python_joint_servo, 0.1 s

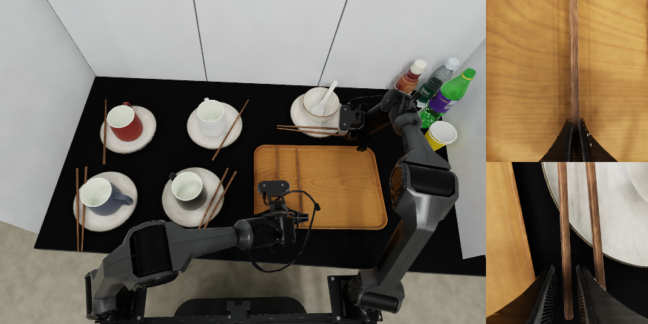R joints -8 123 -95 16 61 -100, 455 -339 39, 17 24 -96, 98 -14 14, 16. L joints -76 123 -91 25 55 -88, 208 -116 17, 36 -12 -92, -1 -99 12, 5. Camera -25 -16 832, 44 0 -90, 0 -100 0
right.servo_j([-0.136, 2.149, -1.666, 0.271, 1.072, -1.748])
right.gripper.move(0.016)
left.servo_j([-1.322, 2.143, -1.585, 0.443, 0.958, -1.543])
left.gripper.move(0.005)

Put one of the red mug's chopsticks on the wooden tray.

right.gripper.move(0.000)
left.gripper.move(0.016)
